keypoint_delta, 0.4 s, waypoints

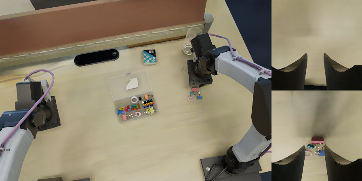R 248 828 370, -1 98 22, 100 0 5, 36. L -294 759 194, -11 92 38, 97 0 26, 30. Camera 868, 0 92 38, 100 0 0

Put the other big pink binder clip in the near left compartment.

R506501502504498501495499499 L500500500500500500500500500
